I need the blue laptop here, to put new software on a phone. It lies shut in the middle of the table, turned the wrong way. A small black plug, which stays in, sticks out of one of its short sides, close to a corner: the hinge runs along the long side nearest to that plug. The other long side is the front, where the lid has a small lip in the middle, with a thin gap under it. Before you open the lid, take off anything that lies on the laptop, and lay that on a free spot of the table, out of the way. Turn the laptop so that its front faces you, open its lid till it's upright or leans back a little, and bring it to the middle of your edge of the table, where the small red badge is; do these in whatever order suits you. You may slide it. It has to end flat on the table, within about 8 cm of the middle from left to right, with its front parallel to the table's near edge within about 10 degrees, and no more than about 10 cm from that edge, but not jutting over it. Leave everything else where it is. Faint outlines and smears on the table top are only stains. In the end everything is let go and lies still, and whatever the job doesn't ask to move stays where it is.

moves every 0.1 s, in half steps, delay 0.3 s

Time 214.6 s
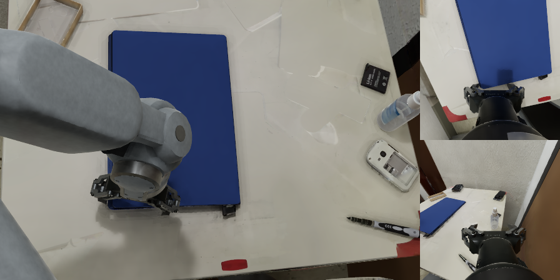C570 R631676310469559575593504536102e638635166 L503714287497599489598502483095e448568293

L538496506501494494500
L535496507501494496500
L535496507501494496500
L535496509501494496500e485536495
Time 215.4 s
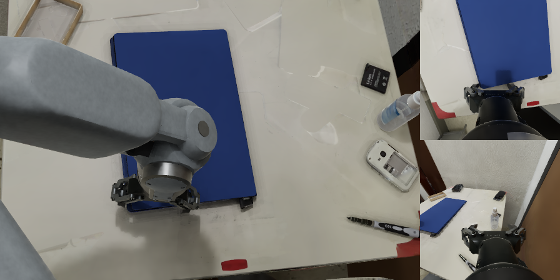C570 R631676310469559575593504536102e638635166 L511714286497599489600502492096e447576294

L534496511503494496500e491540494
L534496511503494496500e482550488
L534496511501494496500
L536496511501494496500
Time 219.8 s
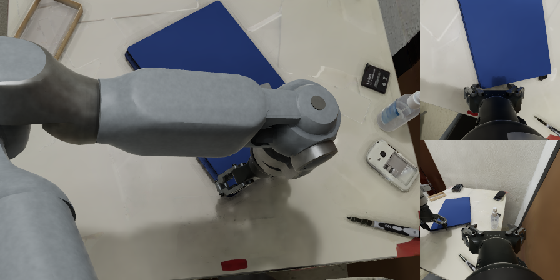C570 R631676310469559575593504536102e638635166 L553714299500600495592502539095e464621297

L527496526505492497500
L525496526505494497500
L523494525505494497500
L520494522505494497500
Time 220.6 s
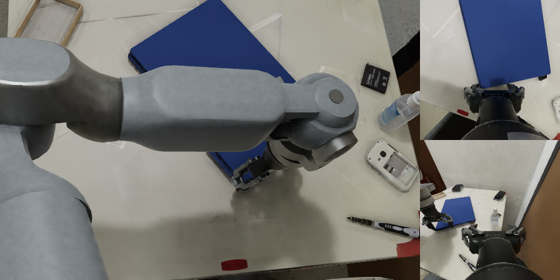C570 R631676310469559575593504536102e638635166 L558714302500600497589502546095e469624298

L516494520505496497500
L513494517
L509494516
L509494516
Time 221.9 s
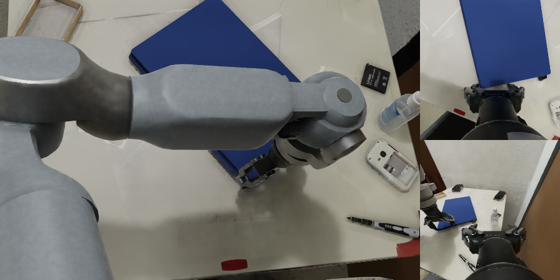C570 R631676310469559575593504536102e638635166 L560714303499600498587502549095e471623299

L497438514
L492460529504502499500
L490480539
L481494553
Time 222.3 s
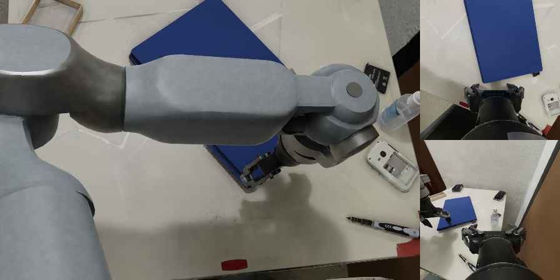C570 R631676310469559575593504536102e638635166 L560704302500600498587501549094e470620300

L478498569
L478498569
L478498567504498501500
L477496571
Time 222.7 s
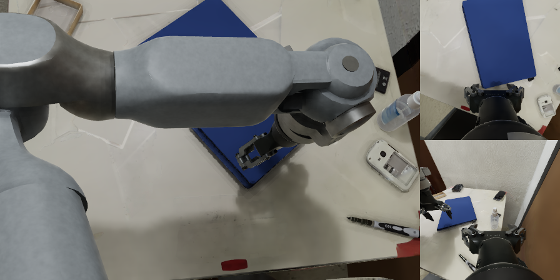C570 R631676310469559575593504536102e638635166 L557700310500600499588500547094e467616301

L477496575
L476496577502500500500
L474498576e502504498
L475498574e504508499
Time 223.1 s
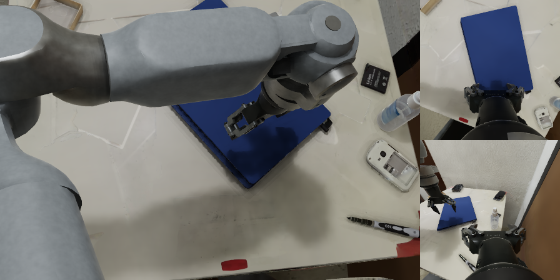C570 R631676310469559575593504536102e638635166 L553700323500600501588500547094e466615301

L475500572502498502500
L475500572
L477496575
L484496548
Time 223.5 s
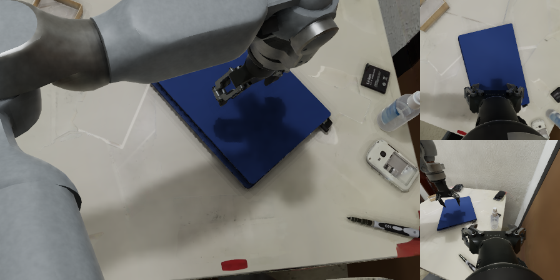C570 R631676310469559575593504536102e638635166 L548700337500600502589499547094e466614301

L485496546502500500500e508506502
L484498560e514508503
L477500571
L483500543
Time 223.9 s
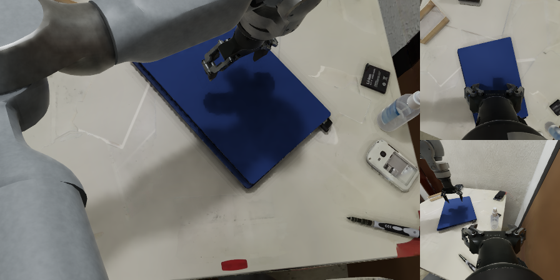C570 R631676310469559575593504536102e638635166 L544700350498600503589500546094e468613302

L483496545502498500500
L483496562
L475496574504500501500
L472496576e531504508
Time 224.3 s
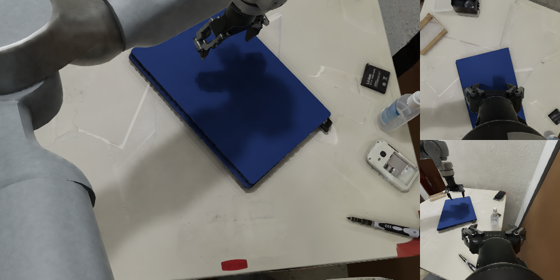C570 R631676310469559575593504536102e638635166 L540700360498600503589500546094e471614303

L473496574e537506510
L476500567
L481500543
L482496539502498500500
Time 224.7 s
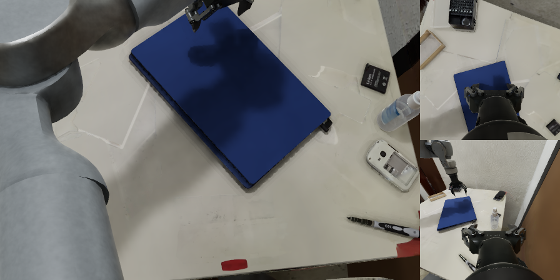C570 R631676310469559575593504536102e638635166 L536700374498600505590500544094e476613305

L488498540
L486500540
L485500534502498502500
L487500522
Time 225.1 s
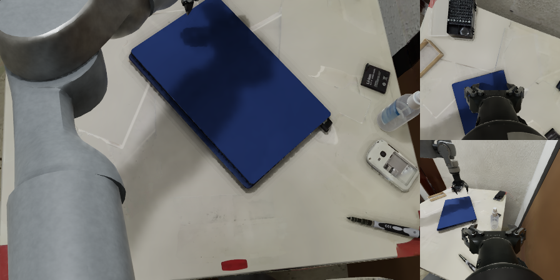C570 R631676310469559575593504536102e638635166 L533700383498600505589500545094e482612307

L493504515
L495506513
L495506513
L496506511
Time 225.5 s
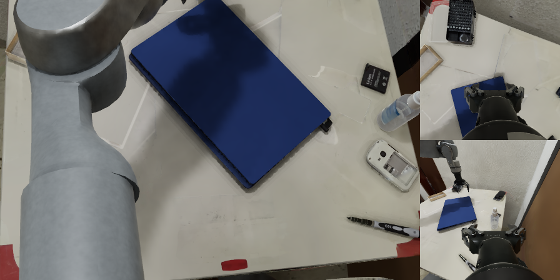C570 R631676310469559575593504536102e638635166 L531701388497600506589500545094e487611308

L494504511
L496504511
L496504509
L496502507
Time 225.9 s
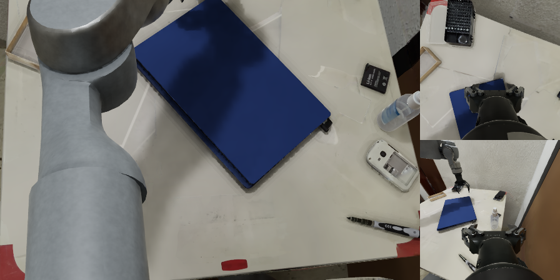C570 R631676310469559575593504536102e638635166 L530703390497600506589500545094e489611308

L497498504
hold
L502496502
hold
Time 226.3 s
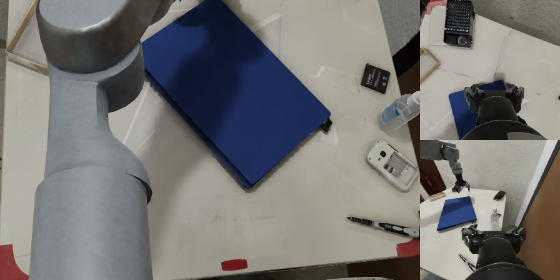C570 R631676310469559575593504536102e638635166 L530704392497600506589500546094e491611309

hold
hold
hold
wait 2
L500508500
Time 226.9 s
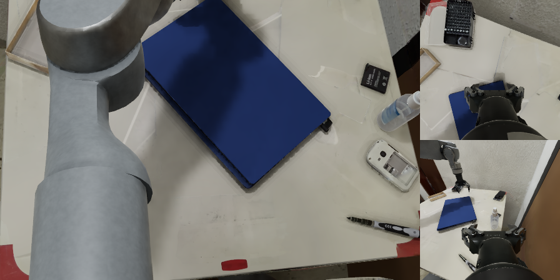C570 R631676310469559575593504536102e638635166 L530704392497600506589500546094e491611309

L500516498
L498522498
L499526496
L499524496
L499524496
L499524496
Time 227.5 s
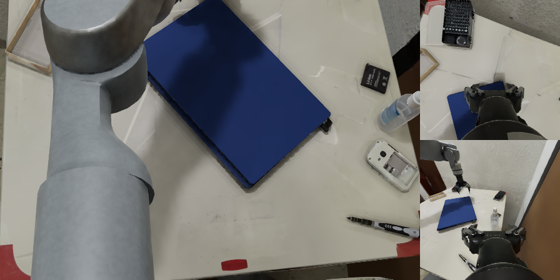C570 R631676310469559575593504536102e638635166 L530706392497600506589500545094e492611308

L499524494
L499524494
L499524496
L499520496
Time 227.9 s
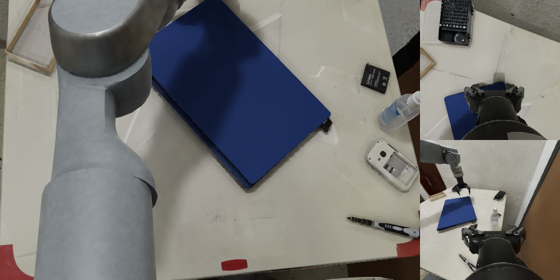C570 R631676310469559575593504536102e638635166 L530710392497600506589500545094e493613308

L498514491
L494510489
L495508487
L495508487
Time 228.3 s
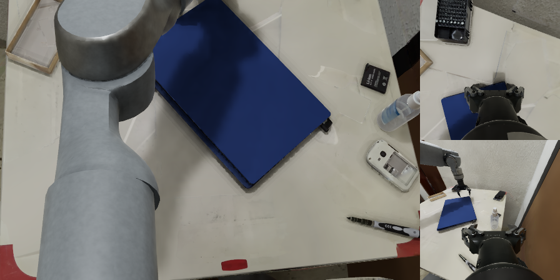C570 R631676310469559575593504536102e638635166 L530713391497600506589500545094e494614308

L498508487
L497508487
L493508486
L489506483500496500500
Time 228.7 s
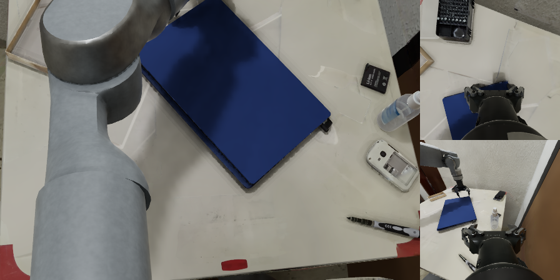C570 R631676310469559575593504536102e638635166 L529714389497600506589500545094e490615307

L484508478
L482510476498496502500
L480512476498494502500
L478512475498494502500
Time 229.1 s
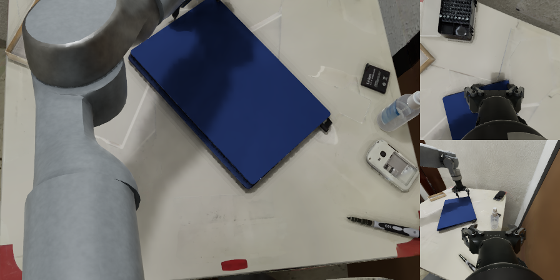C570 R631676310469559575593504536102e638635166 L528714388498600508588499547094e486616306

L477512473498494502500
L477512473497494504500
L477512473495494503500
L479512473496494501500
